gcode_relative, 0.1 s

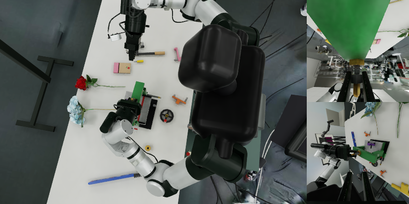R 377 -142 394, -3 79 -61, 5 -61 -79, 21. L 345 35 285, -2 -73 -69, 100 -1 -2, 22. Camera 198 234 1250, 5 -22 -97, -98 -22 0

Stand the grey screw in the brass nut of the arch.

T1 G91 G1 X0.0 Y0.0 Z0.0 A0.0 B0.0 C0.0 S21.3
T2 G91 G1 X0.6 Y0.2 Z0.9 A-0.1 B-0.2 C0.0 S34.4
